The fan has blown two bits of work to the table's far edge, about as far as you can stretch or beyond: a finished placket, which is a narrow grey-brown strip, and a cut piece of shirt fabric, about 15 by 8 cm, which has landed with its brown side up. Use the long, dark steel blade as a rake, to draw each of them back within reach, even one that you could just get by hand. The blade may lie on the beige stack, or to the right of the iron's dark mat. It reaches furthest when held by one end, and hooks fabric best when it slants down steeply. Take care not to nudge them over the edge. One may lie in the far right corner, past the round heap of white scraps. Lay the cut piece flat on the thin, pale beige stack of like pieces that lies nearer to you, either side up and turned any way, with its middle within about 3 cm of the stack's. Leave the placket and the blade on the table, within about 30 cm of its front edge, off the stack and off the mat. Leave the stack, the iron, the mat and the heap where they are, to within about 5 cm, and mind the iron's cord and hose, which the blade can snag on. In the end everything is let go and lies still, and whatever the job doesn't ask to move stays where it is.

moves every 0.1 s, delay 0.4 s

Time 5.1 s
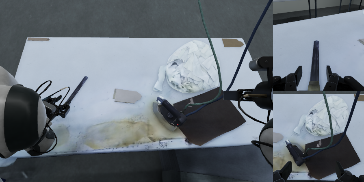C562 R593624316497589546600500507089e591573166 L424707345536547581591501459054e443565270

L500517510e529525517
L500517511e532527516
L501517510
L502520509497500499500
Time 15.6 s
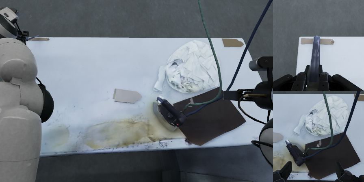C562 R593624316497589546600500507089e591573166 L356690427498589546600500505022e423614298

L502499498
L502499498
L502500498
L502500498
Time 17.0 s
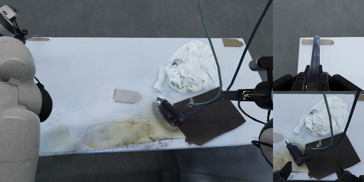C562 R593624316497589546600500507089e591573166 L356688426498589545600500505022e422613297

L500504504499501500490
L501508507498502500490
L501513507
L500517508
L499520507
L498522506
L499517502499500500490
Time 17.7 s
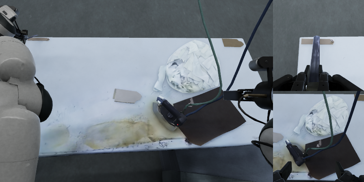C562 R593624316497589546600500507089e591573166 L357688426499589545600500504022e422614297

L500511499498500500490
L500506494
L501505488496500500490
L502505480495500500490
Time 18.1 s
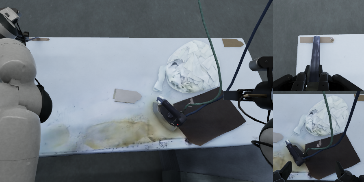C562 R593624316497589546600500507089e591573166 L357693426498590543600500503022e421616298

L503503475494500500490
L504501470494501499490
L505500467494502499490
L505499464493502499490
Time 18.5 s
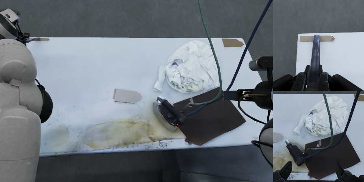C562 R593624316497589546600500507089e591573166 L357693425498591542600500504022e422615298

L506499462493502499490
L506498461493502499490
L507497460494502499490e517467492
L506497459494502499490e516466490
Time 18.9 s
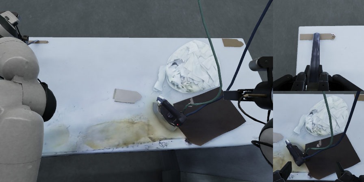C562 R593624316497589546600500507089e591573166 L357693418498592538600500505022e427611297

L507496458495502499490
L507495459496503499490
L508495459496503499490
L506494459496502499490
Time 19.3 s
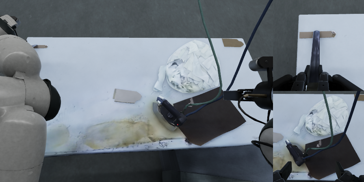C562 R593624316497589546600500507089e591573166 L358693407497595531600501506022e432603296

L504493458496502500490
L503492457496502501490
L502491456496502501490
L502490455496502501490e510468482
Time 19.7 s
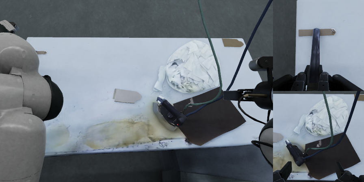C562 R593624316497589546600500507089e591573166 L360693395499597525600499505022e437596293

L501489456496502501490e508468481
L500488456497501501490
L499487456498501501490
L498487456498501502490
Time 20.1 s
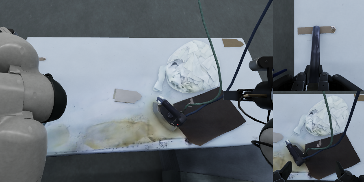C562 R593624316497589546600500507089e591573166 L361694382500598519600499505022e441589289

L498487456498502502490
L497486456499502503490
L497486456499501503490
L496486456499501503490e501468472
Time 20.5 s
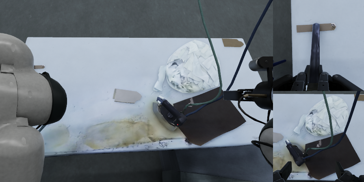C562 R593624316497589546600500507089e591573166 L363693369501599513600498505022e444582285

L496485456499501503490e499467470
L496484456500501502490
L495483456500501502490
L495483456501501502490
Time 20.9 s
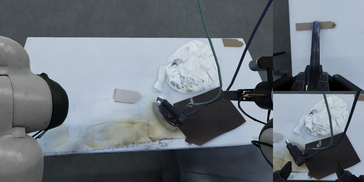C562 R593624316497589546600500507089e591573166 L365693351502600506600498504022e447575279

L494483456501501503490
L494483456501501503490
L493483456501501503490e493470461
L493484456501501503490e491470459
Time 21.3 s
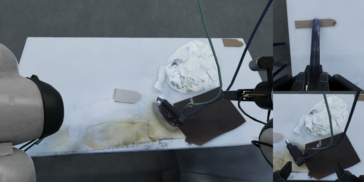C562 R593624316497589546600500507089e591573166 L367693336502600501600498504022e448568273

L492484457502500503490
L492479464504499503490
L490475471506499503490
L488466482506499504490
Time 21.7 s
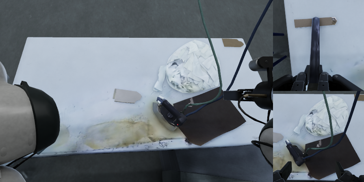C562 R593624316497589546600500507089e591573166 L369693316502600494600498503022e450561263

L485459490507500505490
L481463502506500505490
L480468510505500505490
L477474515504500506490
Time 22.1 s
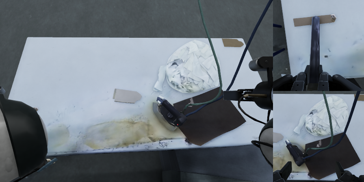C562 R593624316497589546600500507089e591573166 L372690300504600492600496504022e451555253

L475475517504500506490
L475476517504500506490
L474475518504500506490
L477478517504500506490
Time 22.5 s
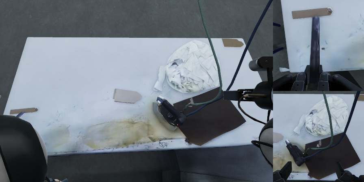C562 R593624316497589546600500507089e591573166 L373687296505600494600495504022e453553248

L483483514503501504490
L492491508
L498497503
hold
